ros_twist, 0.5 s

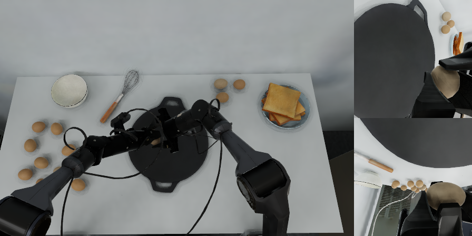R 338 36 119, -11 73 -67, -95 -27 -14, 54. L 343 40 117, 36 -68 -64, 8 -66 74, 41. Camera 67 -48 985, 36 1 -93, -2 -100 -1

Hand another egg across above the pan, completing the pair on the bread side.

right_twist: {linear: {x: 0.001, y: 0.002, z: 0.001}, angular: {x: 0.00, y: 0.00, z: 0.00}}
right_gripper: {position: 0.050}
left_twist: {linear: {x: -0.003, y: -0.004, z: 0.001}, angular: {x: 0.00, y: 0.00, z: -0.01}}
left_gripper: {position: 0.059}
